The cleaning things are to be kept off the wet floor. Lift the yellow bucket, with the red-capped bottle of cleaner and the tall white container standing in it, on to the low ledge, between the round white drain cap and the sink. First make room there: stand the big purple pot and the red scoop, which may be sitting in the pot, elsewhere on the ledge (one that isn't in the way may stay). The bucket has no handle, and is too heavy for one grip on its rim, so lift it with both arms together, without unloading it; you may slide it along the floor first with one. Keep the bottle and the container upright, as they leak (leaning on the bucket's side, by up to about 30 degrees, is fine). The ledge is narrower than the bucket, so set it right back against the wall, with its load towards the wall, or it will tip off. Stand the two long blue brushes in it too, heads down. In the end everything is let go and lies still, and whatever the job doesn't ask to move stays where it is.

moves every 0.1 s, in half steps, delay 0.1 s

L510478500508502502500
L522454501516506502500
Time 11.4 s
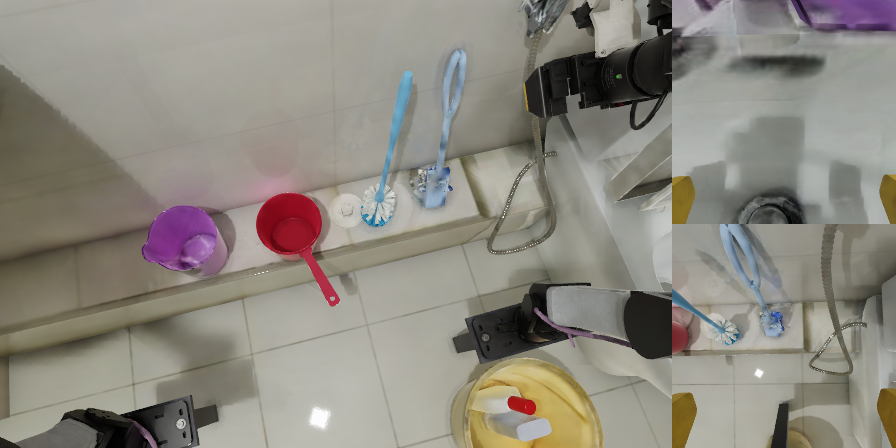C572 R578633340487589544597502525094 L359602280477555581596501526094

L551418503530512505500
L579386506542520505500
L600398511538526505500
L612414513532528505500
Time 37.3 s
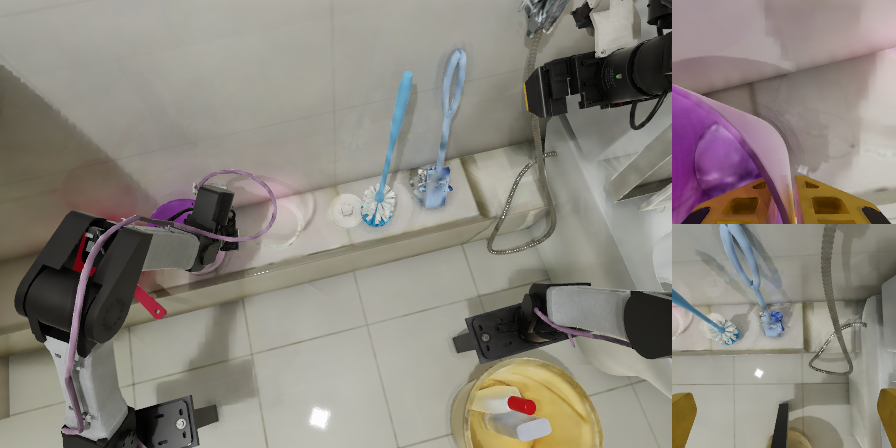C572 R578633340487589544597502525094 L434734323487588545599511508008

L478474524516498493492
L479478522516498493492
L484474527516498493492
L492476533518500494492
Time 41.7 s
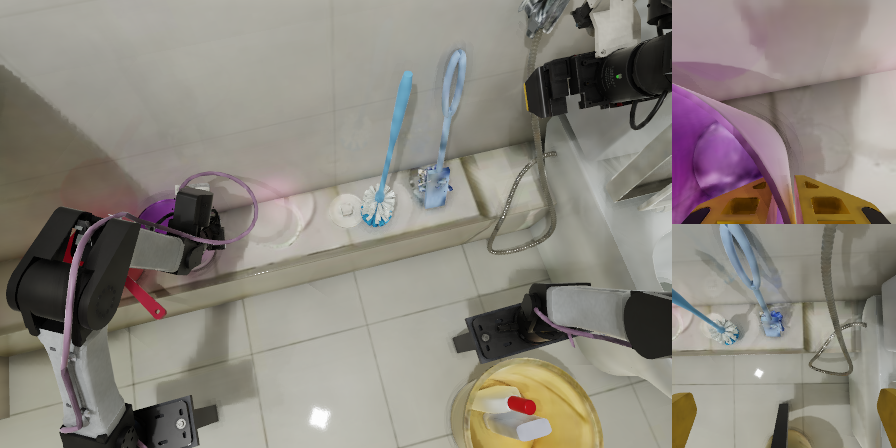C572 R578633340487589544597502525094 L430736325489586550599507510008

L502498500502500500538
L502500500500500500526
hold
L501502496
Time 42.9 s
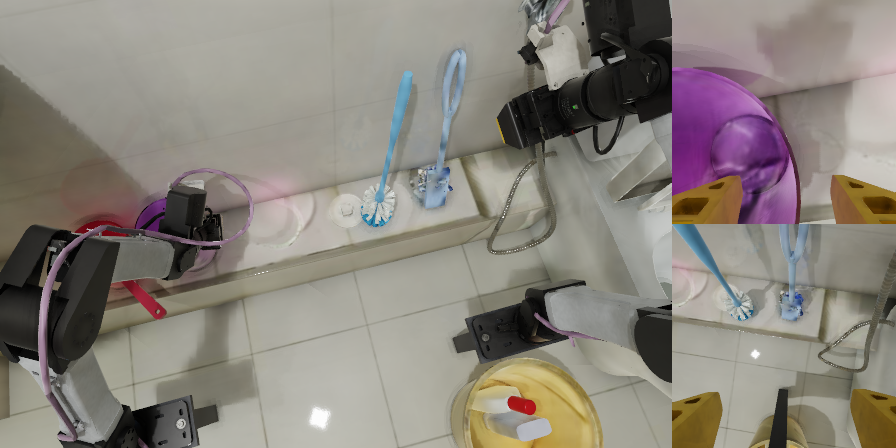C572 R565642331482592535590501544067 L430724323490584553599506509045

R450526474499482496500 L503462458493496503500
R437536463497474495500 L503452449493496503500
R455526471497482495500 L503456462
R457528474499482496500 L501462469
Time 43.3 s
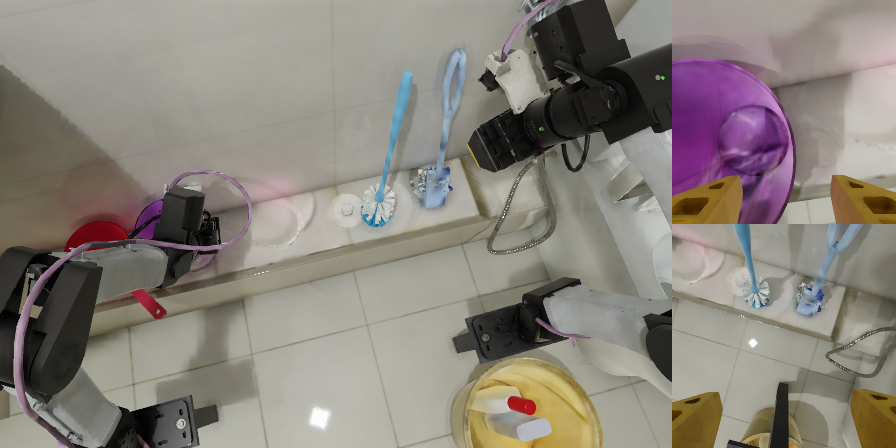C572 R556647326480594529583500556067 L431718319490585552599507508045

R453530471499482496500 L498474471496496501500
R439540461497474495500 L499478467493496503500
R455528471497482495500 L500480471496496501500
R460528470499482496500 L501484480
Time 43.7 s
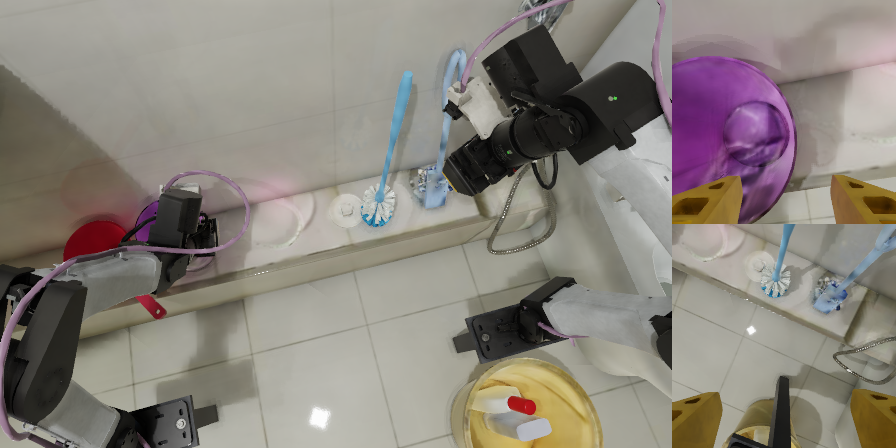C572 R549652321479595524575500566067 L431716317490585552599507509045

R459534466497480495500 L500490482
R449548454495474493500 L500494484
R464534469497482495500 L499492485
R466536468497482495500 L501492488
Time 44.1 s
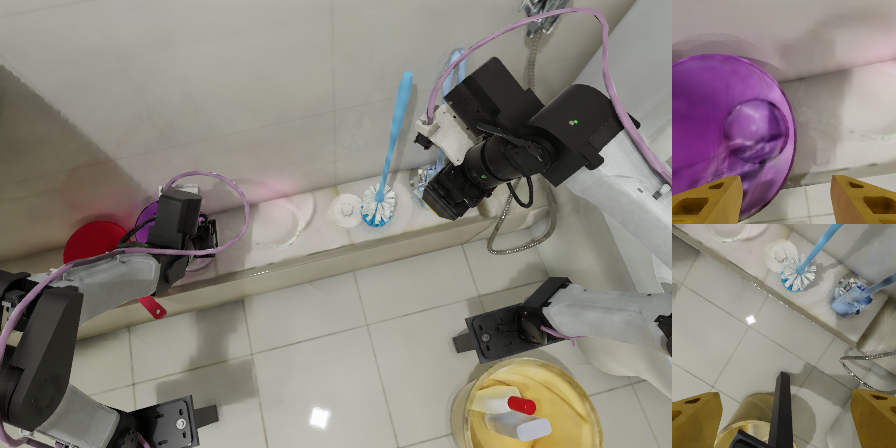C572 R542657314479596519565499576067 L431715316490585551599507509045

R465540463497480493500 L501492488
R457552447496472491500 L501492488
R458556441496470491500 L501492488
R462556440496472491500 L501492488
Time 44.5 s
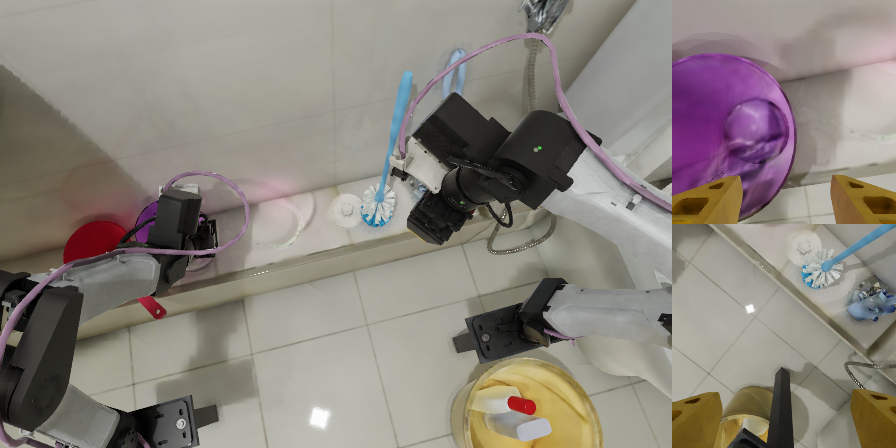C572 R536664307480597514554499584067 L431715316489585551599507509045

R466556441498472491500 L500492490
R471556438498472491500 L497494493
R475556437500472492500 L497498495
R476556435500472492500
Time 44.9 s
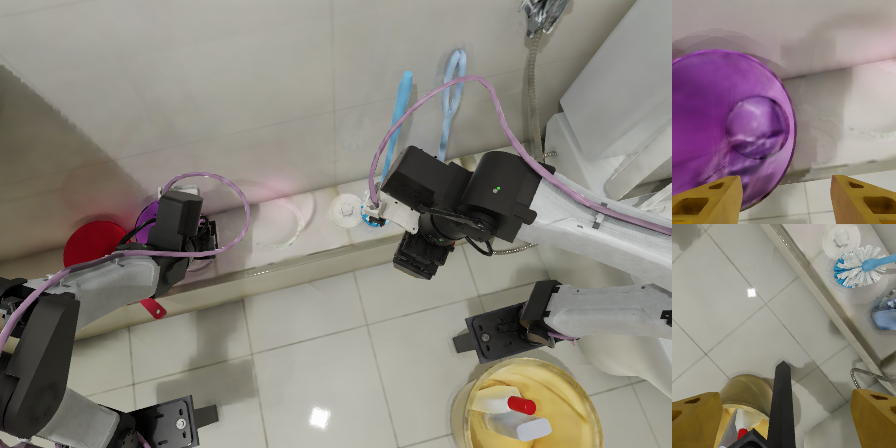C572 R530674295482598508536499593067 L431714315489585551599507510045

R483540459499482494500
R485540458499482494500
R486544452499480494500
R485556433500472492500
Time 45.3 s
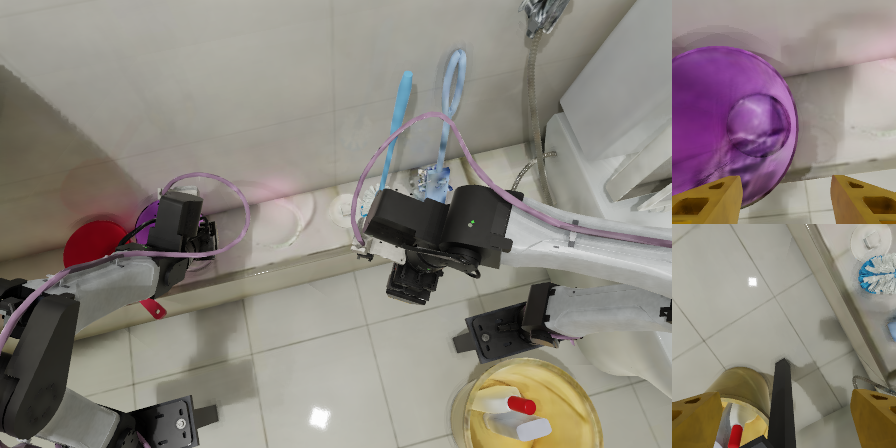C572 R528679288484598506525498597067 L431714315488586550599507510045

R490542453499480494500
R492542455499480494500
R493544449499478496500
R496556436500470492500
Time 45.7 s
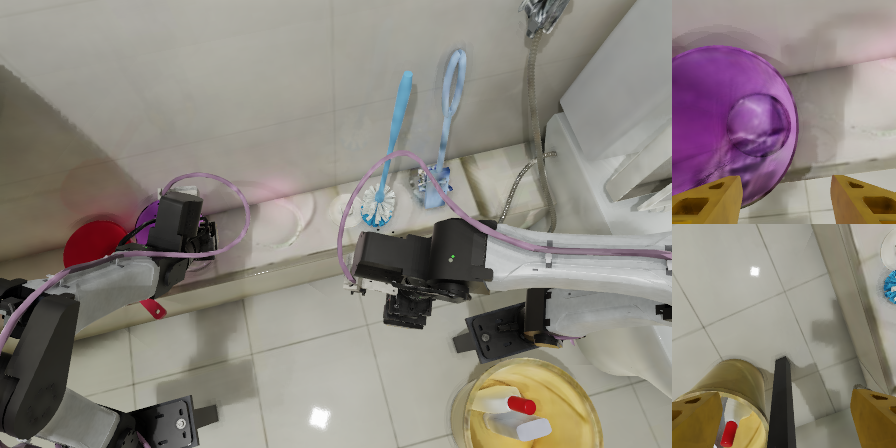C572 R526686279486599503511498599067 L431714315488586550599507510045

R503562431498468489500
R507560434500468492500
R508556438499468494500
R512558439499468494500
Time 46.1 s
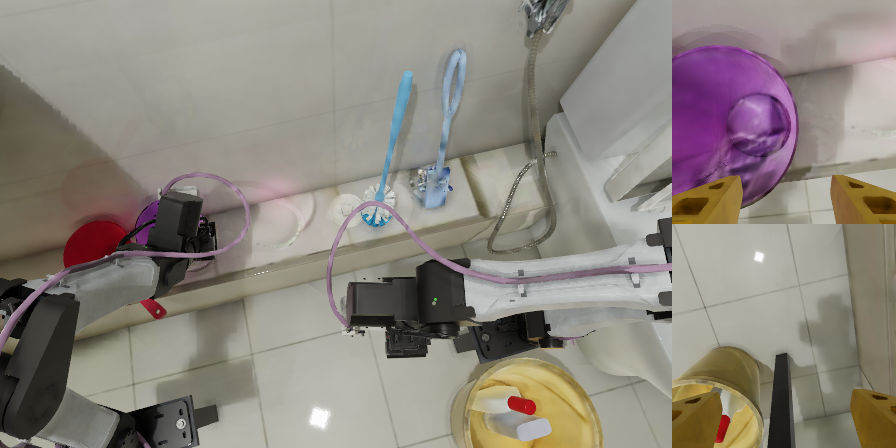C572 R526696267490600500491499600067 L431714315488586550599507510045

R516560438499466494500
R520558441499466494500
R524556440499464494500
R528556441499464494500
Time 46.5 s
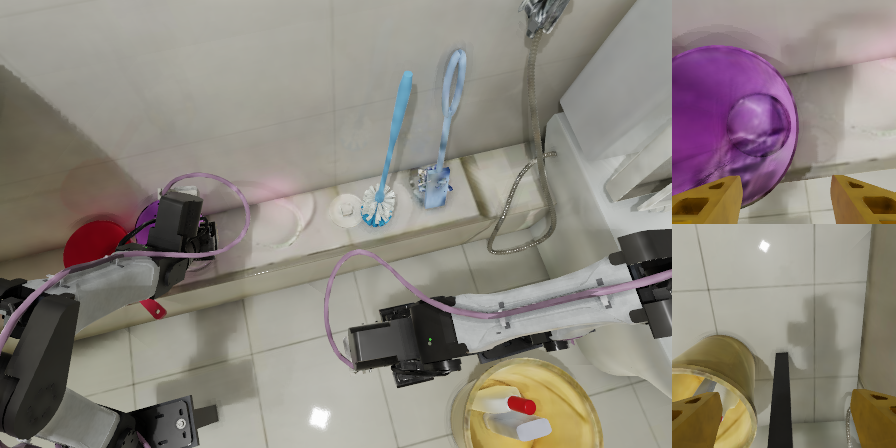C572 R529705257493600499474499596067 L431714315488586550599507510045

R532556442499464494500
R538558443500464492500
R540558441500464492500
R540556443497464493500
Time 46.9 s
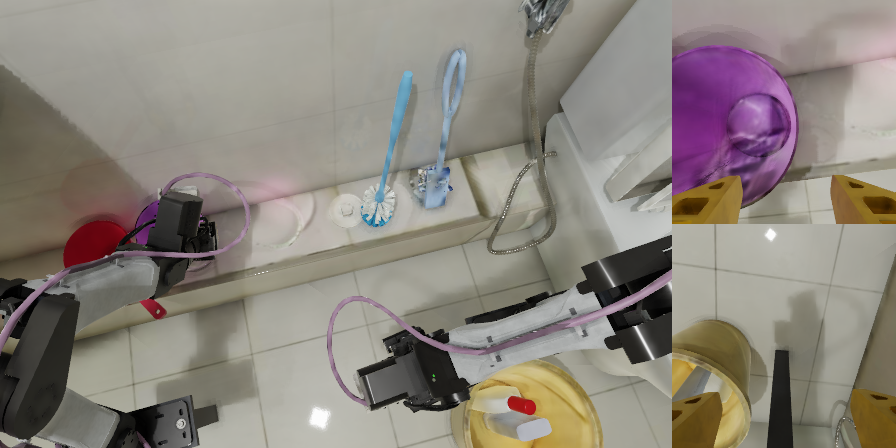C572 R534712249496600499458499591067 L431714315488586550599507510045

R545558447497462493500
R548560451497462493500
R545554457497464493500
R550556460497464493500
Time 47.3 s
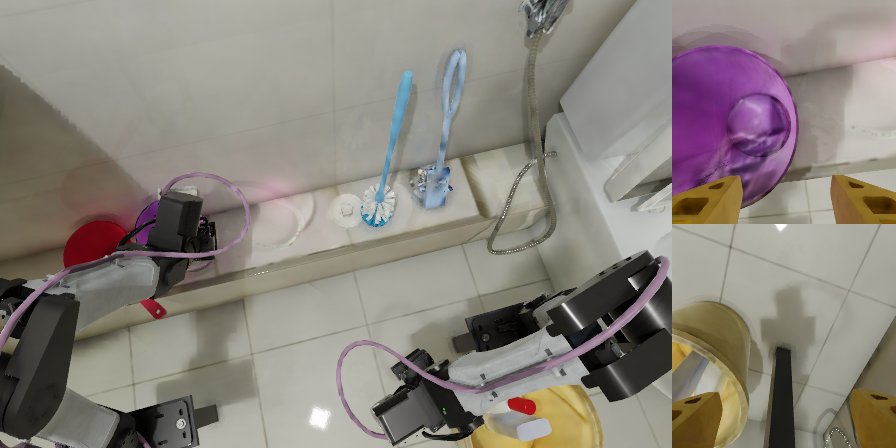C572 R541723241500600500439500579067 L431714315488586550599507510045

R555556465497462495500
R556552472497464495500
R560554479497462493500
R560554481495462495500
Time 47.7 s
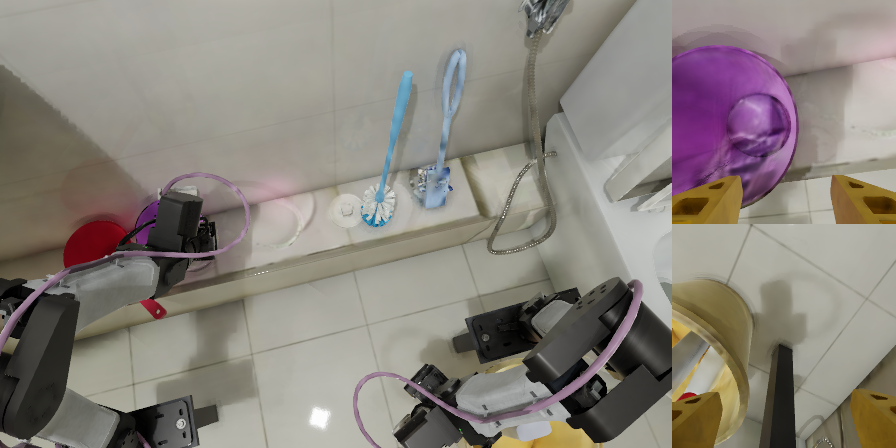C572 R549731237502600500426502567067 L431714315488586550599507510045

R559550483495464495500
R562548489495464495500
R556542490495468497500
R551538493495470497500
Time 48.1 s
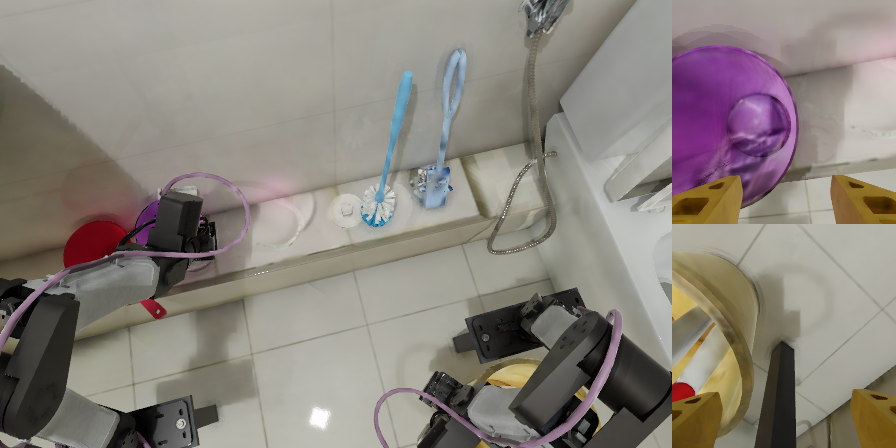C572 R559738235504600500415503553067 L431714315488586550599507510045

R546532496497474497500
R532522495497482497500
R527520498497484497500
R526518502499486496500
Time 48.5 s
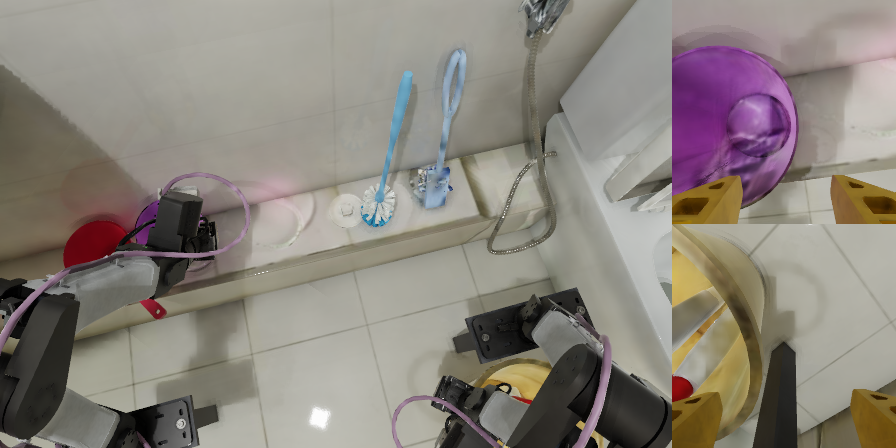C572 R563742234503600498410504544067 L431714315488586550599507510045

R531518507501486494500
R533516508502486492500
R531514507501488494500
R531514509501488494500
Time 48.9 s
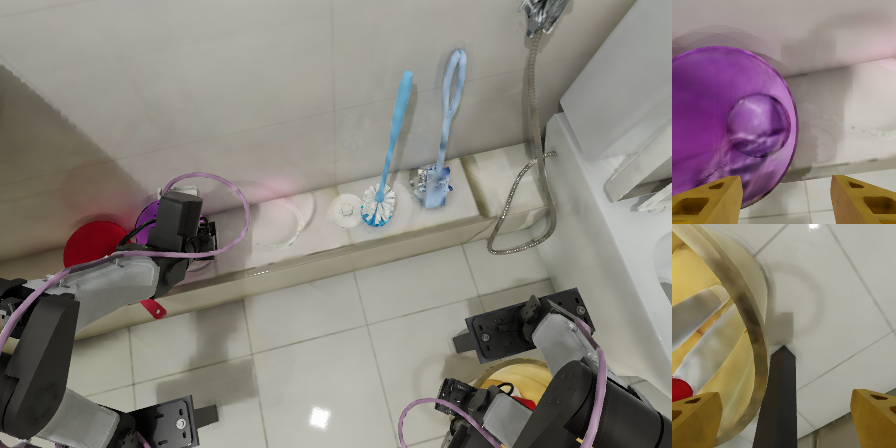C572 R565744234503600498408504539067 L431714315488586551599507510045

R530514511501488494500
R526512512504492493500
R520508511504494493500
R516504510504496493500
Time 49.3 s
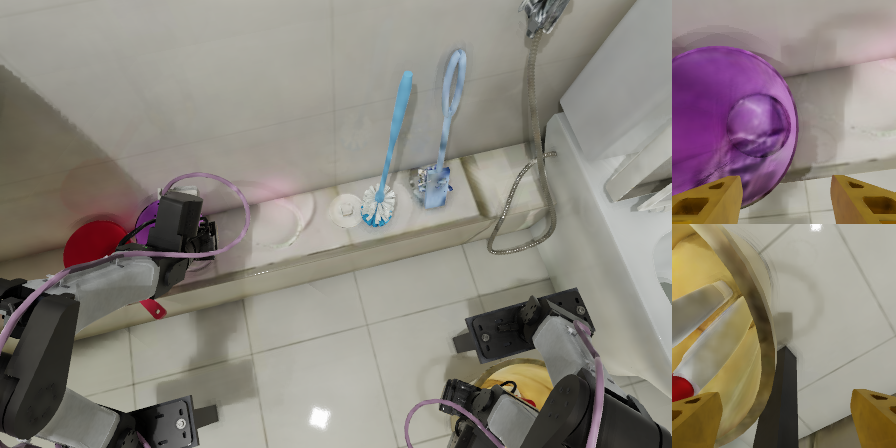C572 R568746234503600497407504536067 L431714315488586551599507510045

R516504510503496495500
R516504510503496495500
R516504510504496493500
R518504512506496493500
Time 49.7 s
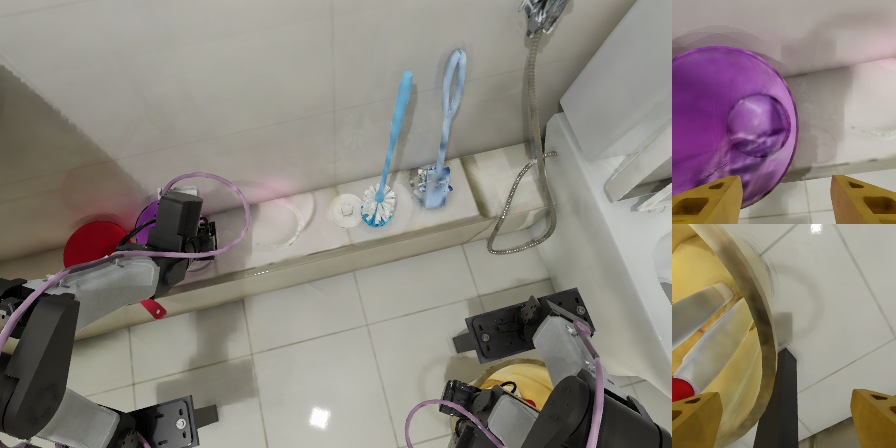C572 R567746233503600496406504535067 L431714315488586551599507510045

R517504514506496493500
R517504514506496493500
R517504514506496493500
R517504514506496493500
R517504514506496493500
R515502514506498493500
R512502511503498495500
R508500510
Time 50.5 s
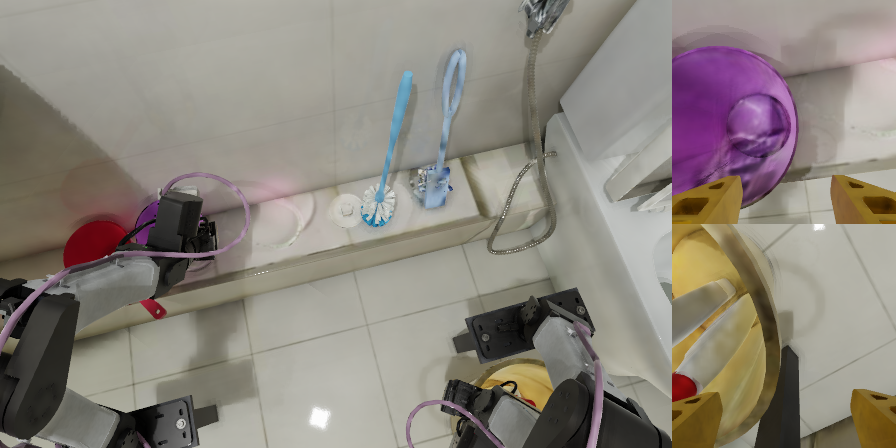C572 R569746234505600497406505534067 L431714315488586551599507510045

R506500508
R505500507
R505500507
R505500507
R505500505
R503500505
R503500505
R505500507
R505500507
R505500507
R503500505
R503500505
R503500505
R508524500503496497490
R512548494501492494490
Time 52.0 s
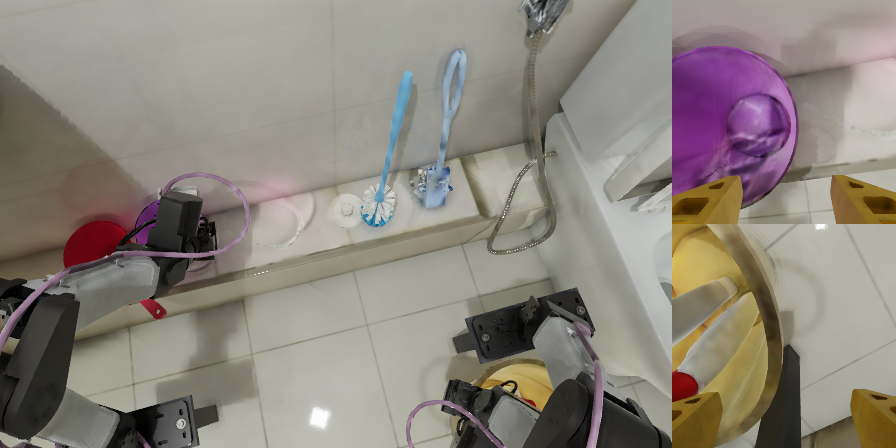C572 R569747234506600498406506534065 L431714315488586551599507510045

R515572487499490494494
R507580469493490496500
R498556463487492501500
R494550462487494503500
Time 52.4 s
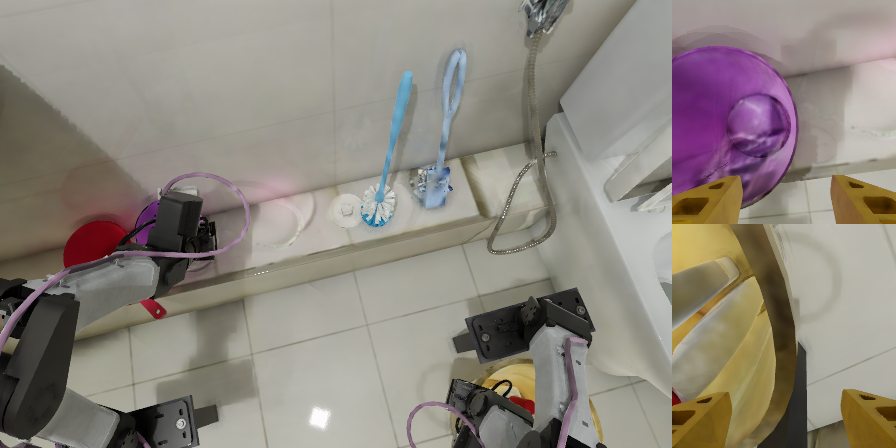C572 R572760234511599502405510529057 L431714315488586551599507510045

R496550470489496504500
R501562480491498502500
R502564484493500503500
R500540484493502503460
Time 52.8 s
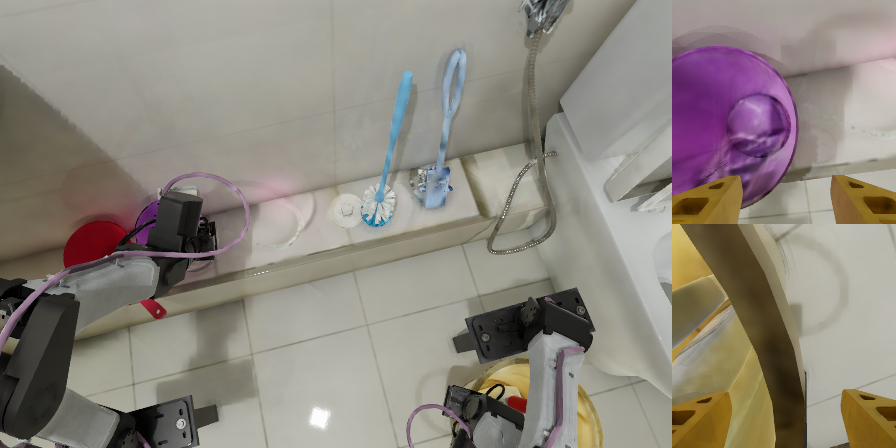C572 R573767233510599501404510527057 L431714315488585551599507510045

R494518480493502503460
R492502482493502503463
R495500487496504501483
R496500489496502501487
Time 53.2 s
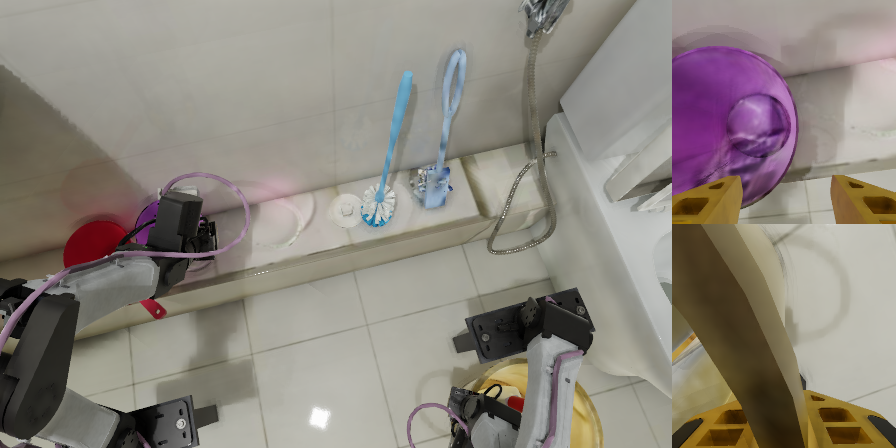C572 R573771232509600500404509527014 L431714315488585551599507510045

R498500489496502499487
R498500489496502499487
R482500488
R466498488
R446498484
R430498482
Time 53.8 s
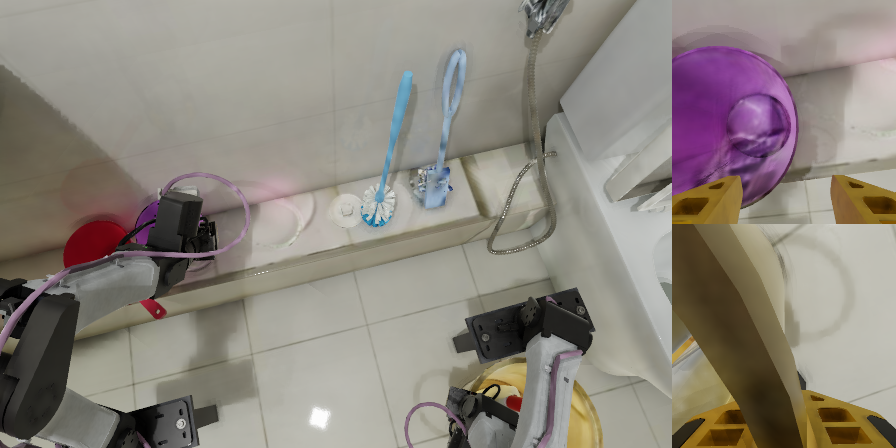C572 R571771232512599499405512527014 L431714315488585551599507510045

R420496480497498505490
R412494480498498510490
R406494483497498512490
R402492482499498514490
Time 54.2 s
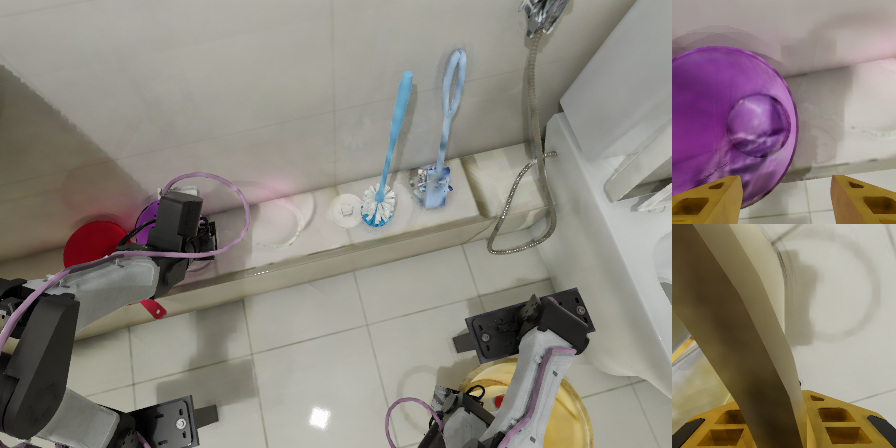C572 R564772232517599499405516527014 L431714315488585551599507510045

R399492483499500514490
R397490485499498514490
R394490488499500514490
R391490492498500516490
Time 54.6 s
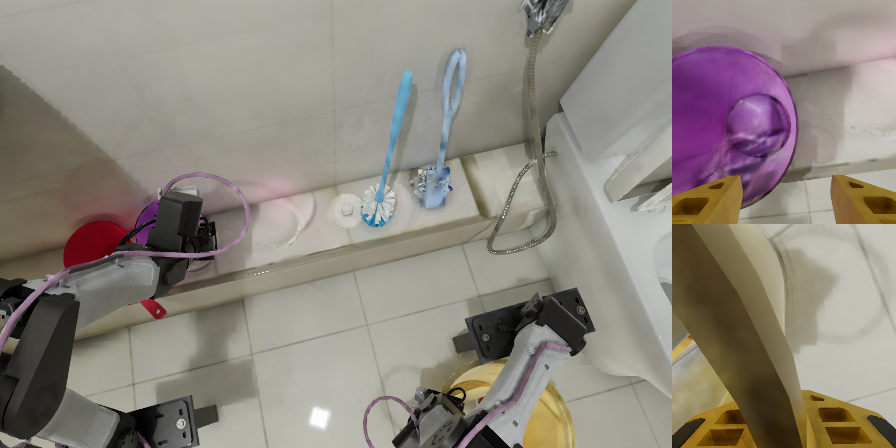C572 R555772232518598499405518527014 L431714315488585551599507510045

R391490494498500516490
R390488496498500516490
R391488500501500515490
R394488505501500515490
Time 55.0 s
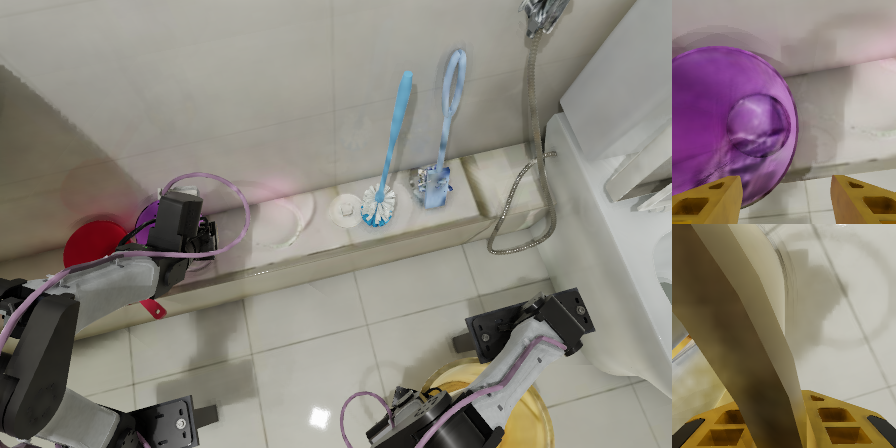C572 R544772232516599497405516527014 L431714315488585551599507510045

R397488509501500513490
R404488517502500511490
R409490522501498506490
R420490525
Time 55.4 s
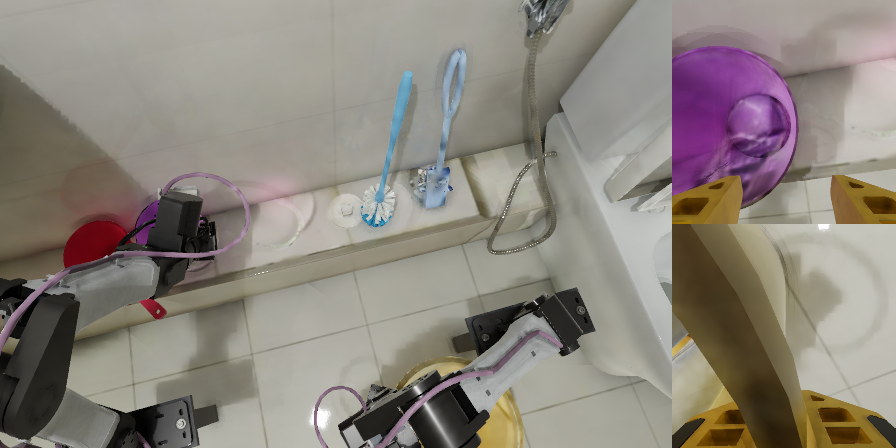C572 R529772234510600498405510529014 L431714315488585551599507510045

R430492527500494498490
R438492529501492496490
R441492532499492496490
R441492536499492496490
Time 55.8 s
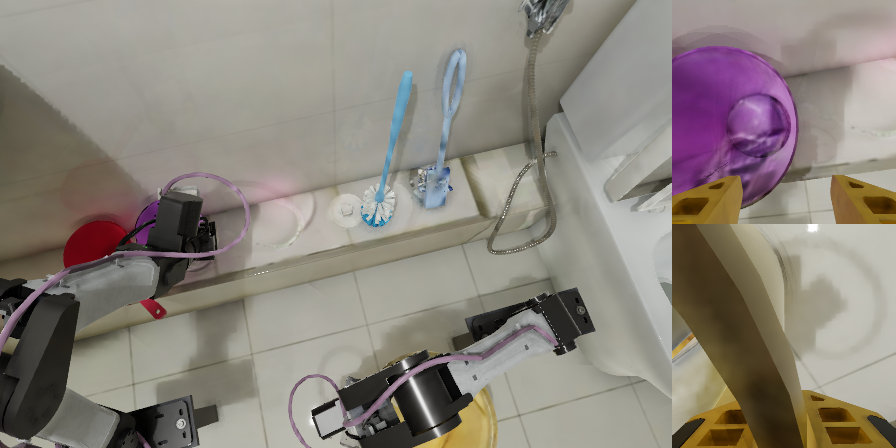C572 R517773237508600498405509529014 L431714315488585551599507510045

R442490540499494496490
R442490540501492494490
R444490540501492494490
R444490540501492494490
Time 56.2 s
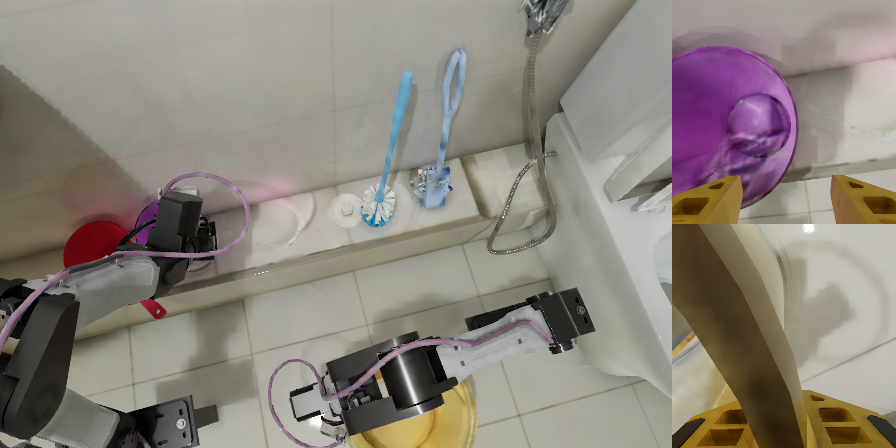C572 R507773242508600498405508529014 L431714315488585551599507510045

R445490543501494494490
R447490545499494494490
R446490547501494494490
R446490547501494494490
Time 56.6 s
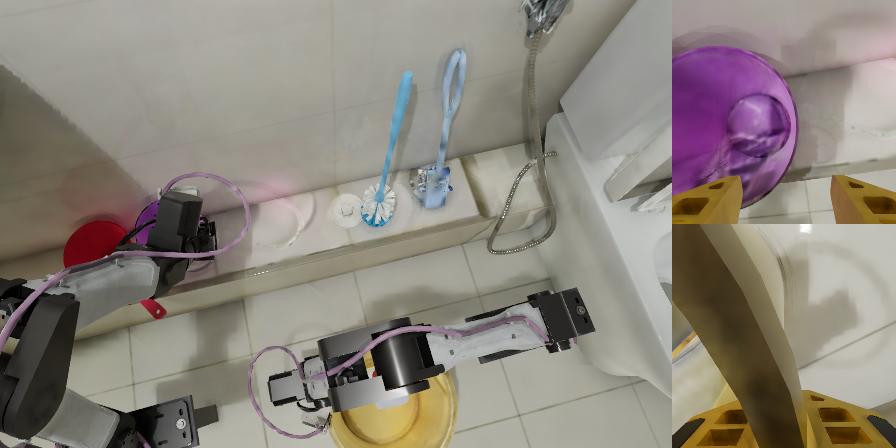C572 R497773248508600497405509529014 L431714315488585551599507510045

R446490547501494494490
R446490547501494494490
R446490549501494494490
R445492551502494492490
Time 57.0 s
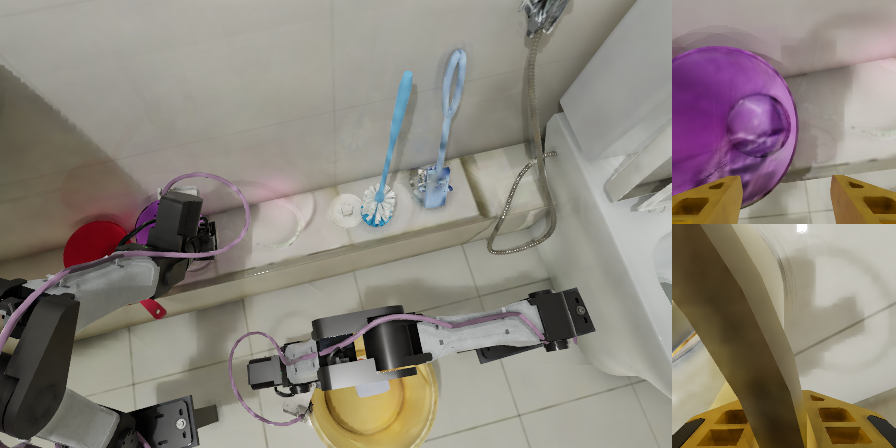C572 R487774253508600497405509529014 L431714315488585551599507510045

R447490552502494492490
R447490554501496494490
R451492552501496494490
R457492552501496494490
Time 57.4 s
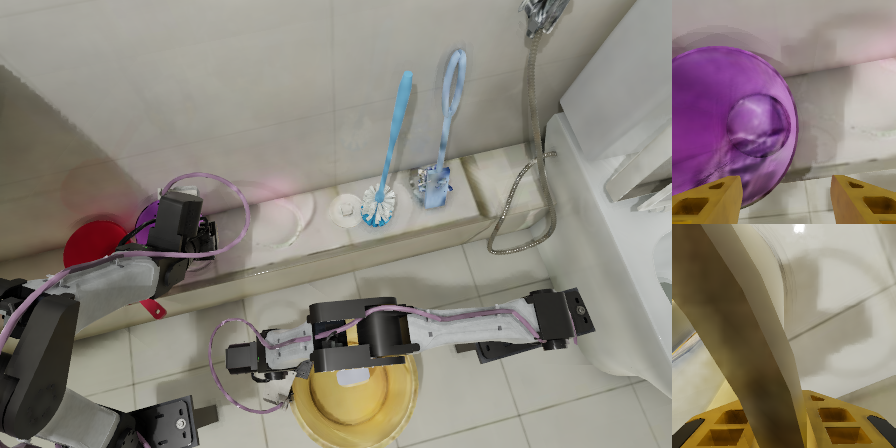C572 R477774258508600497405509528014 L431714315488585551599507510045

R470492542501496494490
R477492538501496494490
R482492535502496492490
R484492533502496492490
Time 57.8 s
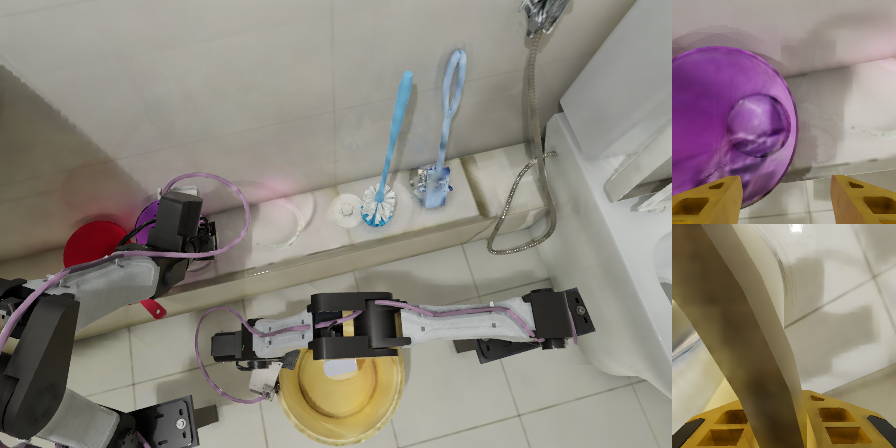C572 R472774261509600496404509528014 L431714315488585551599507510045

R486492534503498495490
R493492531503500495490
R495492532503500495490
R492492533
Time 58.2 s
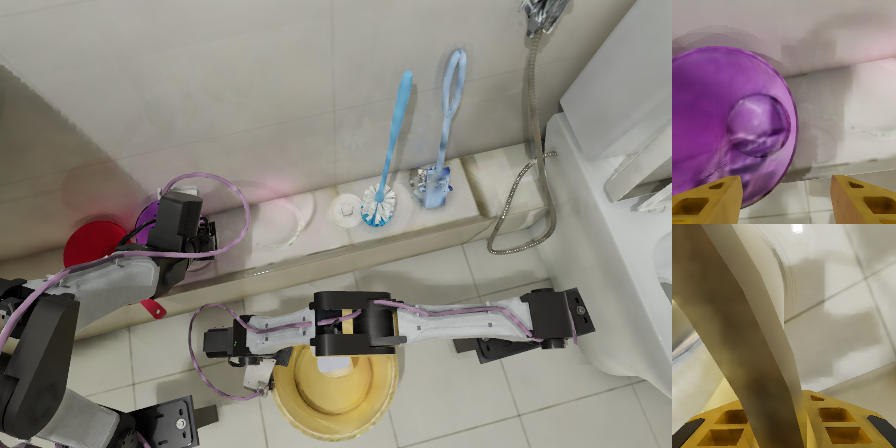C572 R469774263509600496404510526014 L431714315488585551599507510045

R490492535
R492492533
R499492531
R504492528
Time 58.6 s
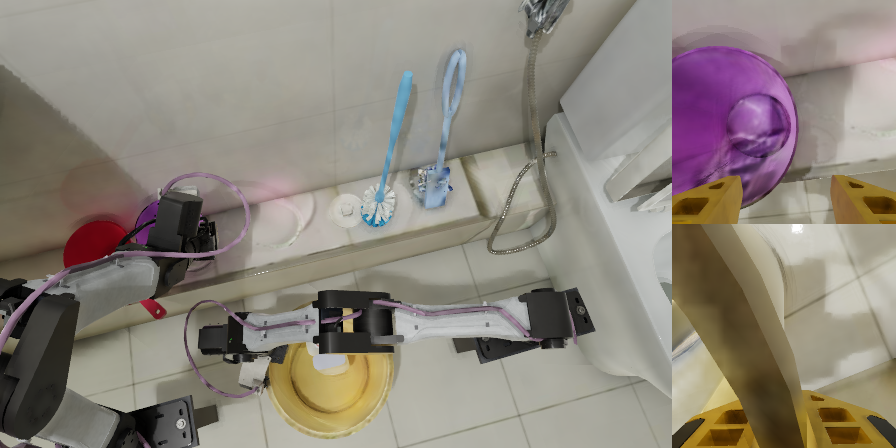C572 R466774264509599496404510526014 L431714315488585551599507510045

R506492526503500495540
R506492526503500495540
R504494526503502497538
R505498522503502497510
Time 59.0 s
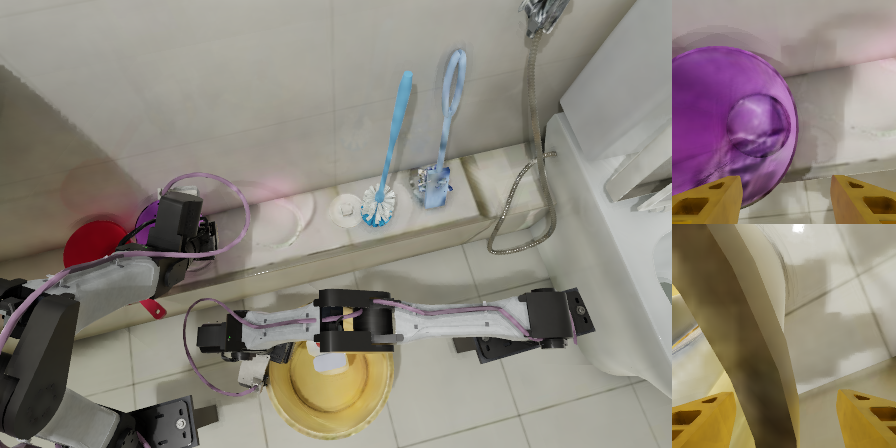C572 R466773265510599496404510526055 L431714315488585551599507510045

R508498518503502497505
R507498516
R507498516
R505498515
R505498515
R505498515
R505498515
R505498515
R505498515
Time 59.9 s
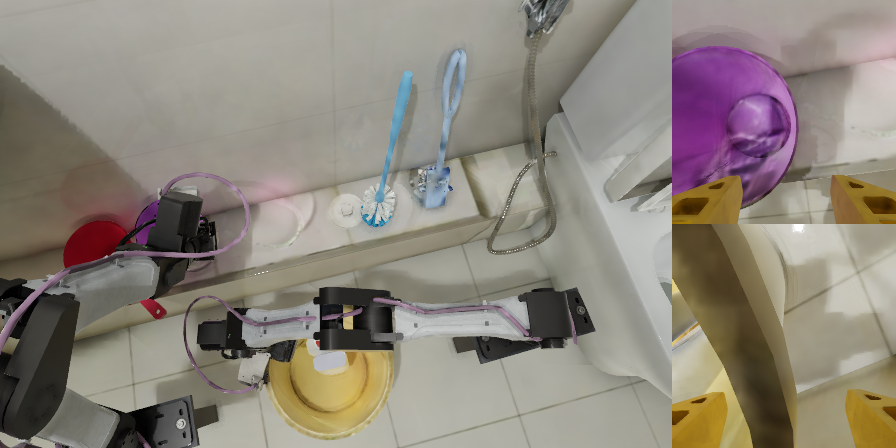C572 R466773266510599496404511526062 L431714315488585551599507510045

R504498511
R503498505
hold
hold
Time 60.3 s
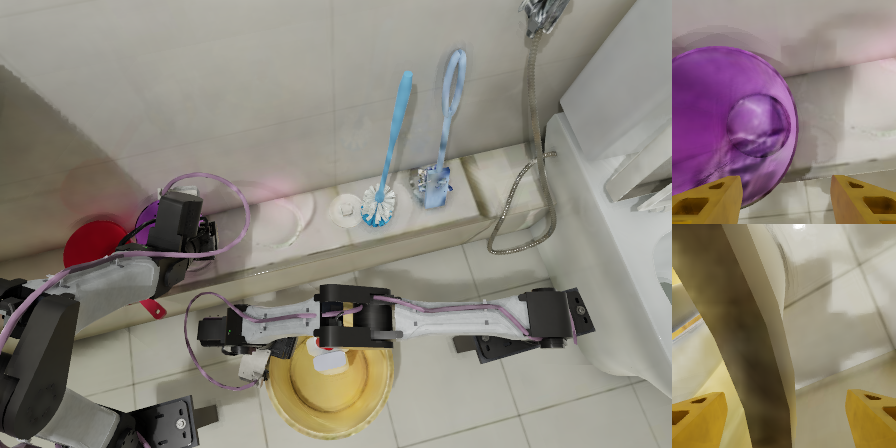C572 R467773267511599497404511527062 L431714315488585551599507510045

hold
R502474500
R502450500
R496418499
R469382499502500509500
R455360498501500515500
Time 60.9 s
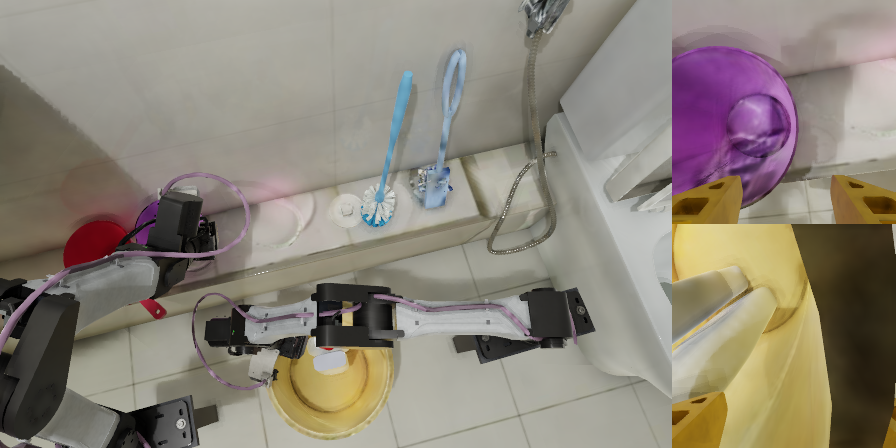C572 R473772268518598497405518527062 L431714315488585551599507510045

R459388499501500515500
R488402499500514510505
R512412503501528506505
R514432501501528504500
